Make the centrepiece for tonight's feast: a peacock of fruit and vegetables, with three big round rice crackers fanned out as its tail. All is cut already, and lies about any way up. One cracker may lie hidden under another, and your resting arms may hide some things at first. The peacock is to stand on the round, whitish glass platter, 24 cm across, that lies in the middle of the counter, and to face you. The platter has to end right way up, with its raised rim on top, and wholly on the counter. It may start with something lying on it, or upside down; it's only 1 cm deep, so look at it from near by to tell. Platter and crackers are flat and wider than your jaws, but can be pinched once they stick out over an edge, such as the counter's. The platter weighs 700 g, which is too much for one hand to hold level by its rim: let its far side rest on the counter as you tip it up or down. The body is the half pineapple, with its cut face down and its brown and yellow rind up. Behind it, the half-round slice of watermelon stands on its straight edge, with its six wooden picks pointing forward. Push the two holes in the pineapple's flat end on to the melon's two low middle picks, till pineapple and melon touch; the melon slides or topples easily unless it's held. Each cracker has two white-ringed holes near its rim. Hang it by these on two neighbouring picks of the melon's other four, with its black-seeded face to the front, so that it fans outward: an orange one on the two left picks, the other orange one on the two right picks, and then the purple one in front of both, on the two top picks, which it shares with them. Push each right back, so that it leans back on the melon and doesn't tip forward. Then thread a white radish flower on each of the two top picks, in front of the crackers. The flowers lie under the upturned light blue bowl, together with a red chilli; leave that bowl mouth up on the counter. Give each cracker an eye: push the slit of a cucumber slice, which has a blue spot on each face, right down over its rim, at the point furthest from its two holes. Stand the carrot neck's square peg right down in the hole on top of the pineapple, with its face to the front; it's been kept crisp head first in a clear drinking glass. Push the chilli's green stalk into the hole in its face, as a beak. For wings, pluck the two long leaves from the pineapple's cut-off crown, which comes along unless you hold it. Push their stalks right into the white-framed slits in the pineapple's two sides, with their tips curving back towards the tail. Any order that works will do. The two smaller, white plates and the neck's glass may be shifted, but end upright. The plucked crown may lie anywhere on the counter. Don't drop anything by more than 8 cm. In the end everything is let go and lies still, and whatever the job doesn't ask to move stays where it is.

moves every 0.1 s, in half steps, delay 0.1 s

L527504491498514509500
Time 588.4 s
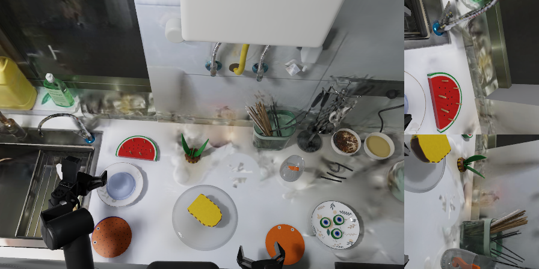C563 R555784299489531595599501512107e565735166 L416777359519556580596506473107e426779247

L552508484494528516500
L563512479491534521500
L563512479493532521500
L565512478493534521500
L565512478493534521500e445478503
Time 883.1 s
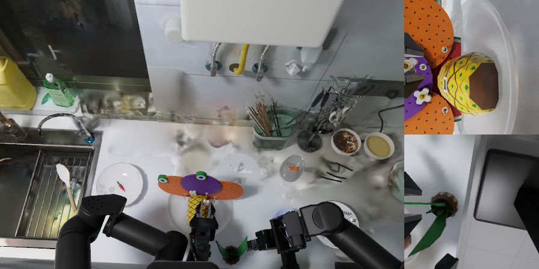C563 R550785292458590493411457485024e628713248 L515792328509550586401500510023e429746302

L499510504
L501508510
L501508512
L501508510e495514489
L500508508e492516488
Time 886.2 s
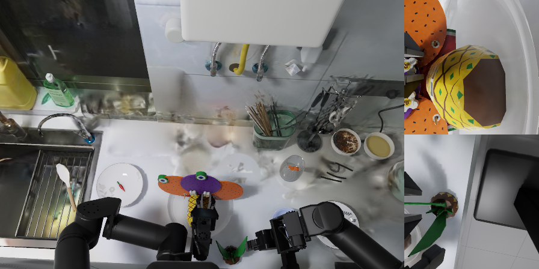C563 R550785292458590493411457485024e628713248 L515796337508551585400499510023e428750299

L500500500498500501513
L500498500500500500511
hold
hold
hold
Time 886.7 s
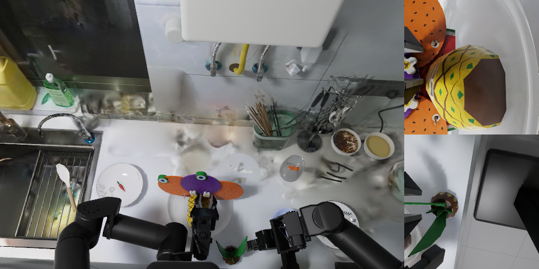C563 R550785292458590493411457485024e628713248 L515796337508552585400499510035e428750299

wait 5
L498490471498500499500
L496478445
L496474431497500497500
L497488457
L503502472485496492506e493522481
L503506472473490485506e491526475
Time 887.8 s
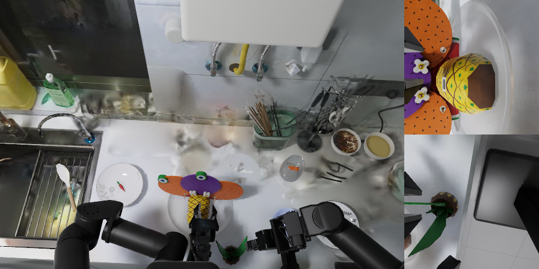C563 R550785292458590493411457485024e628713248 L515791326508554584400502508036e427751298

L507508471468488480510
L507508479468488480507
L505508482468488482510
L505506482470488481507
L507508481470488479510
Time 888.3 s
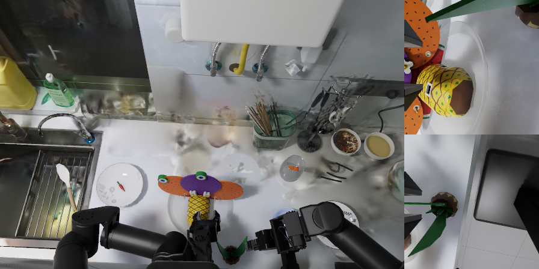C563 R550785292458590493411457485024e628713248 L516793320511574567402519495049e426756293

L507510479470488479507
L505508480470488481510
L505508480470488481507
L505506482470488481510
L505508482468488482507
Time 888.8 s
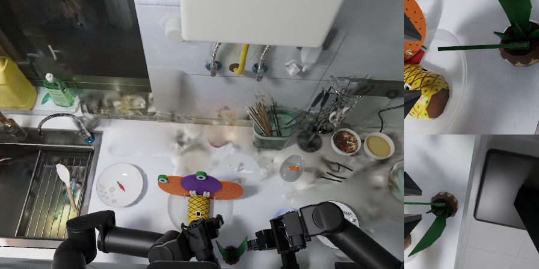C563 R550785292458590493411457485024e628713248 L518795315520587546408533478063e423759289

L506508484470488481509
L505508482470488481506
L505508480468488482510
L505506482470486481507e486506485
L506506484470486481507e485506483
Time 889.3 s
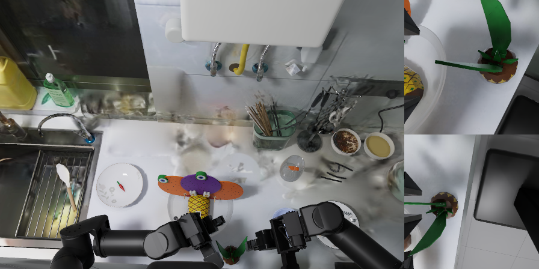C563 R550785292458590493411457485024e628713248 L520797310532592523418539459077e421762285

L505508482470488481500
L505508482470488481500
L505508482468488482500
L504508484468486482500
L502510485470486481500
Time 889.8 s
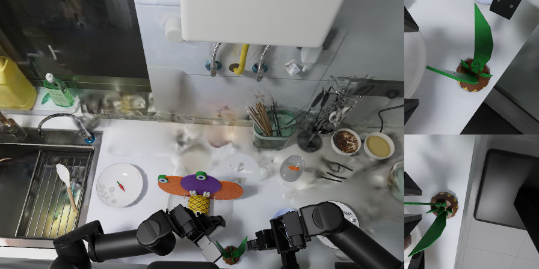C563 R550785292458590493411457485024e628713248 L523798305545589503428538442082e418764280

L504510482470488481500
L504510482468488482500
L504510484469486484500
L504512484469486484500
L505510482468488482500
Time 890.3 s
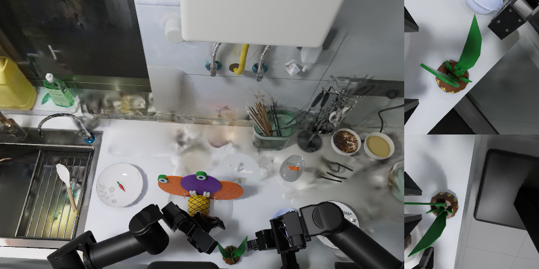C563 R550785292458590493411457485024e628713248 L525799301562577484443530423082e415769270

L505508482468488482500
L506508484468488482500
L508510483470488481500
L504508491483492490500
L501506489483492490500
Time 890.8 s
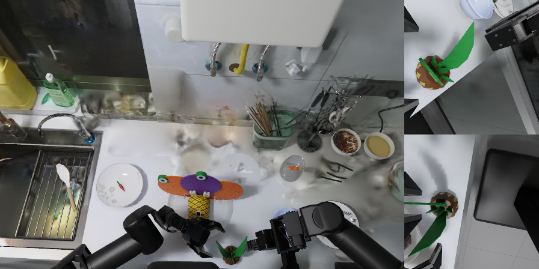C563 R550785292458590493411457485024e628713248 L526801296575560473455517412082e415772262

L505502488480492487500
L503510489478492489500
L506506490480492489500
L503506489480492489500
L503506489480492489500
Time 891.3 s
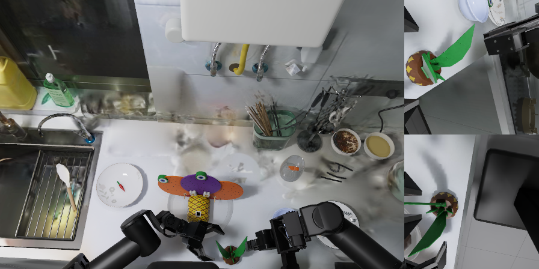C563 R550785292458590493411457485024e628713248 L527801294583547469462506408082e416774256

L504506493486494493500
L501504496493498498500
hold
hold
hold
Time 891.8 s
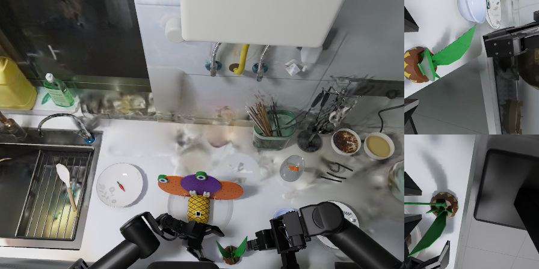C563 R550785292458590493411457485024e628713248 L528801292585541468464501407082e417775253

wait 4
R491522498498502501500 L523514492
R484540494 L539526485
R485536490 L535522482
R485530492 L527516486
R484528496 L526516489
R484526494 L526514489
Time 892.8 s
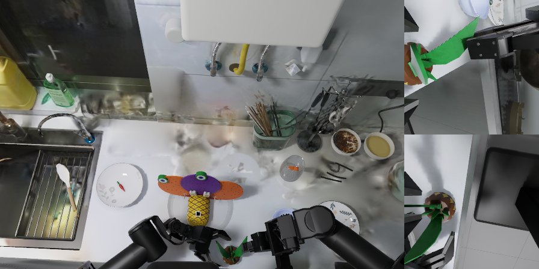C563 R547793292458590494411457486024e627716250 L535806289585541468465500406082e422777253

R491516496 L515508494
R493514496 L512506497
R494516500 L514508496
R493514498 L513506494
R493512498 L511506495
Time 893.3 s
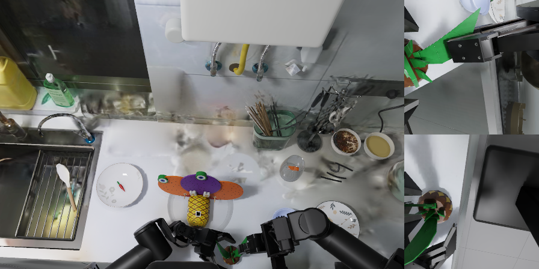C563 R545797291458590493411457486024e626718251 L538809288585541468465500406082e424777253

R493512498 L512506497
R493512498 L512506497e502498514
R493512498 L512504497e500498515
R495508497 L505506497
R498504499498502501476 L501504498500502500460
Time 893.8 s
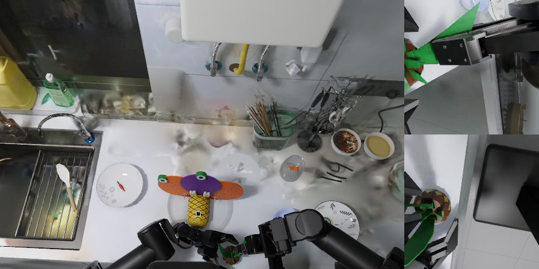C563 R544799291458590493411457486024e626720252 L541810287586541468465500406082e425777254

R500502500498502501476 L502500499500502500460
R499502498500500500486 L502498499500502500460
L502498499500500500460
L502498499500500500460
L502498499500500500460
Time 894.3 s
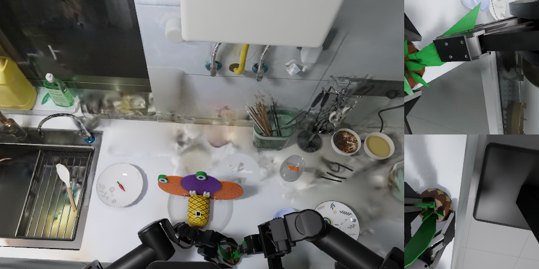C563 R543799291457590493411457487003e626720252 L541810287585541467464500407062e426777254

hold
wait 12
R508490500
R513478501
R514474505
R508484506 L495508503
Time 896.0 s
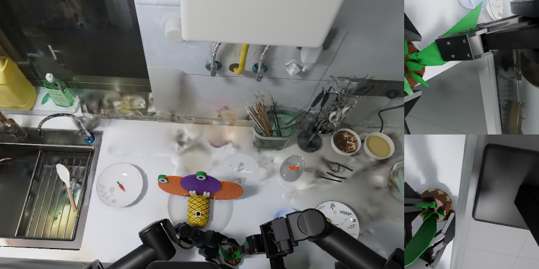C563 R545797290457590493411457487003e626719251 L542809286585540467464500407062e426777254

R507486504 L495506503
R507484504 L497504503
R507484504 L497502503
R505486505 L496502501e491496511
R505486503 Le491496511
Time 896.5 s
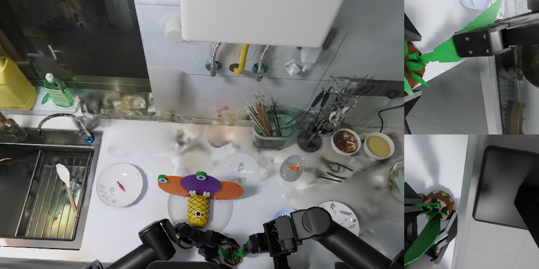C563 R547794291458590493411457487003e627717250 L542810287585540467464500407062e426777255

R505486503
R505486503
R501492504
R499496504
R499496502
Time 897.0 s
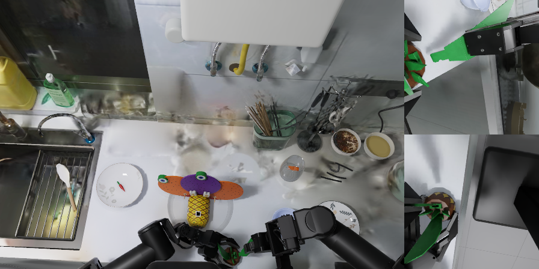C563 R548792291458590493411457487003e627715249 L541810287585541467464500407062e425777256

R499496502 L500500500500500500519
R499498502 L500500500500500500519
L500500500500500500516
L500500500500500500505
hold
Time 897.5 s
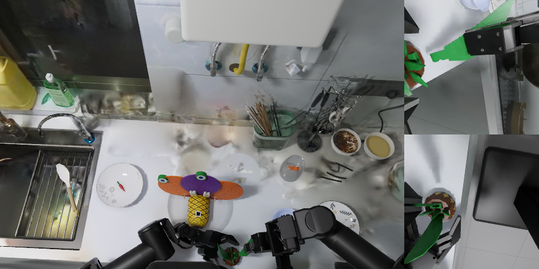C563 R548792291458590493411457487003e627716249 L541810287585541467464500407079e424777256

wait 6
R495502518499504511497 L478484510
R489506534499506521497 L453468519
R491512542499508521497 L441462526
R494508522499506513497 L463476518
R494508524499506513497 L463482516501490502500
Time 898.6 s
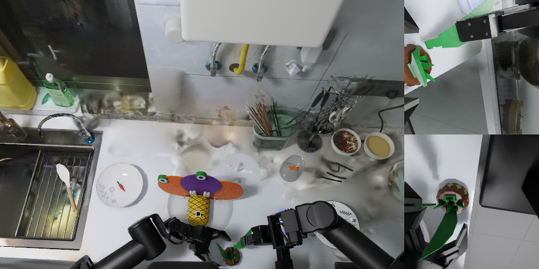C563 R545792297446584495417446490003e626718251 L533804290585541467464500407079e418775256

R489510534499508519497 L446476517499482504500
R488512540498508521497 L435474522498480507500
R488512540498508523497 L435476522498478507500
R489514542500510523497 L433476522500476506500
R490514538499510521497 L439480519500478506500
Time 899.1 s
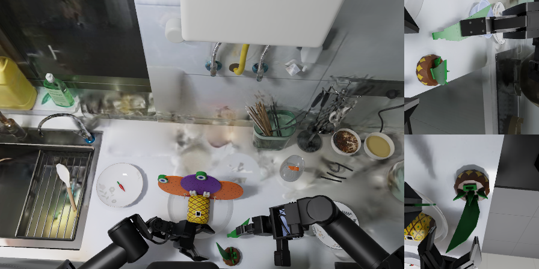C563 R542794307430572499428430495003e624722255 L519799295587545481480497402079e407771250

R488512540498508523497 L439480519498476507500
R487512543498508523497 L435478520498474507500e467482453
R488514540498510521497 L437478519498476507500e471482456
R489514536499508521497 L441480518498478507500
R490514534499508519497 L445482517500480506500
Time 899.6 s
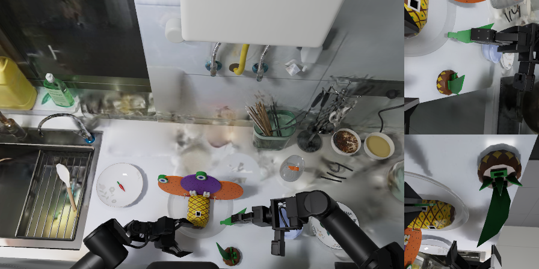C563 R538796317417555504445416500003e621729259 L503793300587550499502494400079e397766240

R489510530498508515497 L452486515500482506500
R492510525499506513497 L461490510499486504500
R496508516500504508497 L475492507499490502500
R492510510499502504497 L486498504
R486510508 L496498501
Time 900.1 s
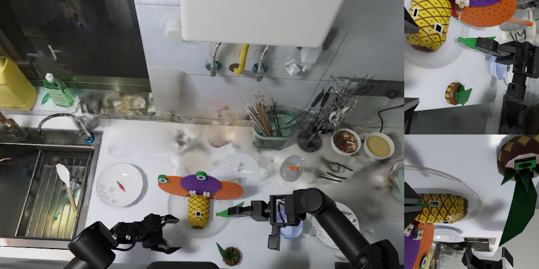C563 R536797323411545508455411502003e618733262 L494790303584553509514494401079e393762235

R485510504499500502497
R488510503
R490510503499502502497
R490510503
R492510500
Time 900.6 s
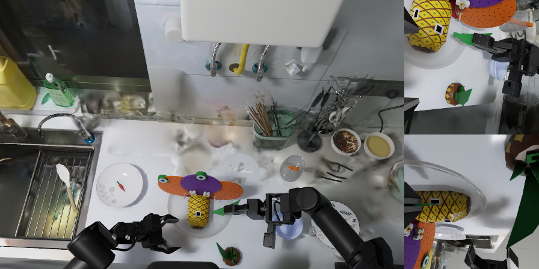C563 R532799325410542508458409503003e615736264 L494790303584553509515494401079e393762235

R492510500
R496510499
R499508498
R501506498
R501506496
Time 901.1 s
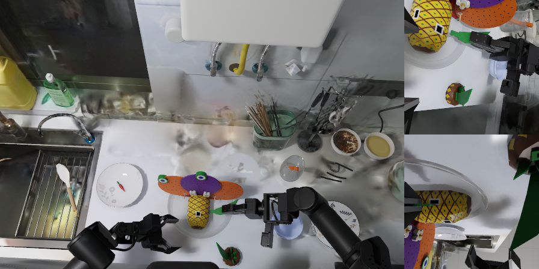C563 R530800326410542508458409503003e615737265 L494790303584553509515494401079e393762235

R501506496e498508494
R501504496
hold
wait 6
R497504505501502502497
R494508508
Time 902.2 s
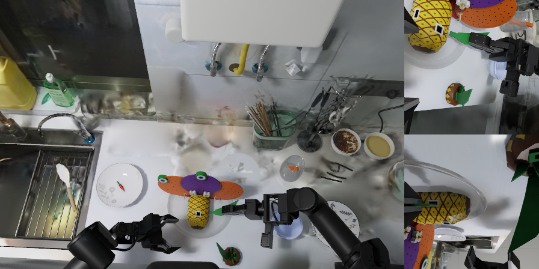C563 R530800326410542508458409503003e614738265 L494790303584553509515494401079e392762235

R493508506
R497504503
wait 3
R498500501
R496500501
R494502502
R490504501
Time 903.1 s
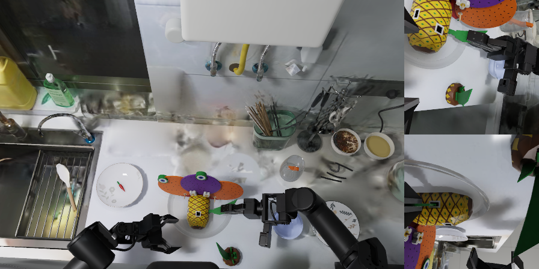C563 R529801327409541509459409503003e613739265 L494790303584553509515494401079e392762235

R490504501
R490504501
R494502502
hold
hold
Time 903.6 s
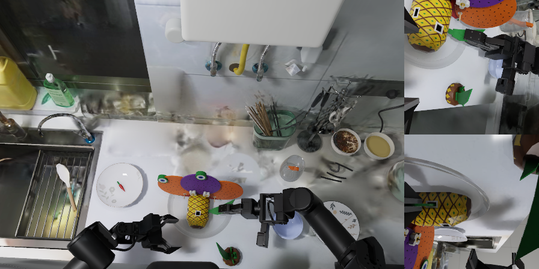C563 R528802327409542509459409503003e613740266 L494790303584553509515494401079e392762235

hold
R494502500
R488506501
R486506502
R487506499
R487506499
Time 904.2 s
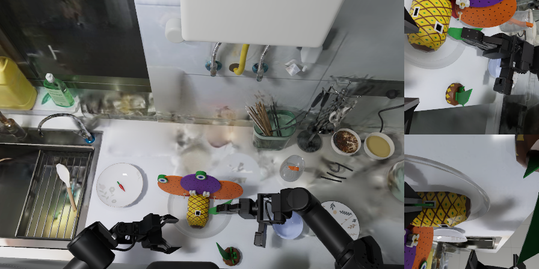C563 R525803327409541509459409503003e612741266 L494790303584553509515494401079e392762235

R485506500
R492504500
R498504499
hold
hold
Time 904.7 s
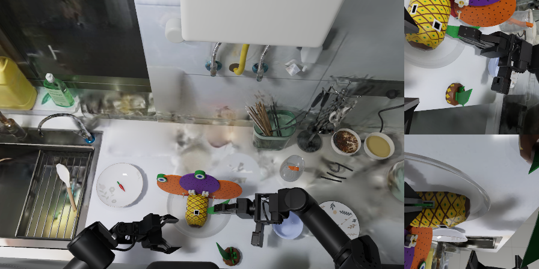C563 R524803327409541509459409503003e611742267 L494790303584553509515494401079e392762235

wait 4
R499502496502502499497
R499502496504506499497
R497504497
R495504497
R495504497
R497504497
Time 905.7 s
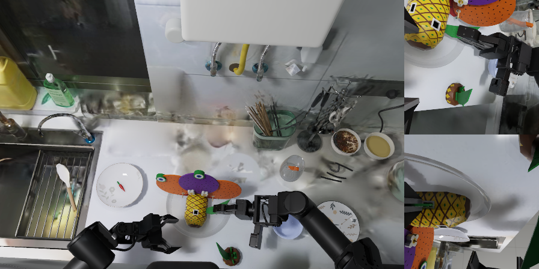C563 R523804327410541513459409503003e612742265 L494790303584553509515494401079e392762235

R499504498
R501504498
R501504498
R501504498
R501504498
R501504498
R501504498
R501504498
R501504498
R501504498
R501504498
R501504498500500500525
R501504498500500500525
R500498500500500500519
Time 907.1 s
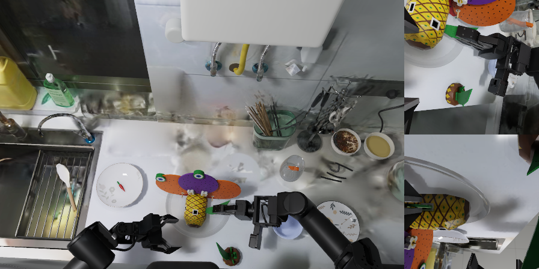C563 R523805327410541512459409503015e612742265 L494790303584553509515494401079e392762235

R499494502501500502506
R499494502
R499494502
R499494502
R499494502
R499494502
R499496502
R501496502
R501496502
R501496502
R501496502
R501496502
R501496504
R501498504
hold
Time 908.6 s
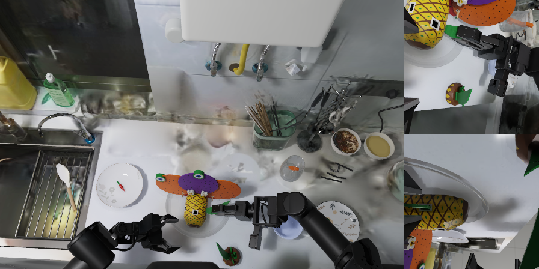C563 R523805327410541512459409503027e612741264 L494790303584553509515494401079e392762235

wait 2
R527486499 L508488498507508504491
R555474496 L513476494514516507491
R570470498 L516468491517518508494
R543480499 L511480495510512506500
R532488489487506499510 L517474493514516507490
R534488474473508499510 L520464490522524511490
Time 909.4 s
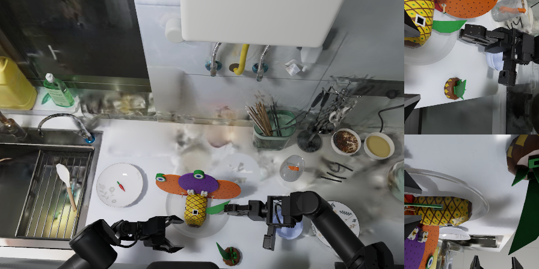C563 R534799325410541512460409505028e616736262 L497785301582557505503504400070e391761242

R533500468468510498516 L525460487524528512484
R519506470466510499512 L526466489525528514489
R513508465465510499517 L527474486524528512484
R513508465464510497512 L527480486524528512489
R513510463462510498518 L525490487525528514484
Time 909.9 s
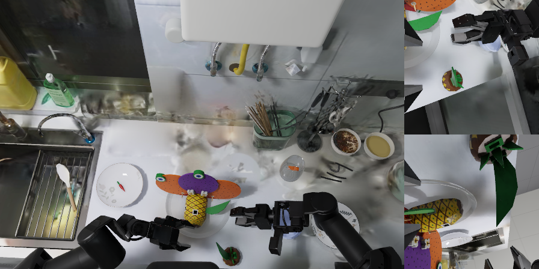C563 R539798318411544508461415535051e619734259 L503777298575566499478523405047e391758258

R511510464463510500513 L525494487526528512489
R513510465465510499518 L527496484524530512484
R513510465465510499512 L527500486522528513489
R513508463465508499513 L528500488524528512493
R510508462464508497508 L525502487524528512500
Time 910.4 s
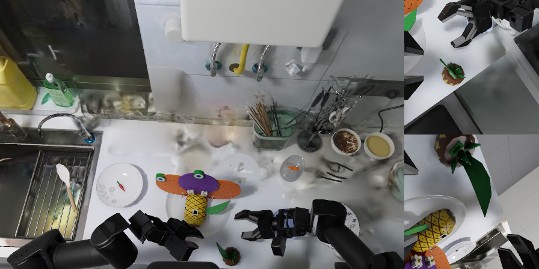C563 R541799310411545501466432565075e621732255 L509776295566575496452538421026e396755272

R511508464464510497505 L526502489524528512500
R510508462465510499500 L526502489523528515500
R510508462463510500500 L526506489525528514500
R510508462463510500500 L526510489524528512500e537496538
R510506462465510499500 L525516487522528513500e538498533
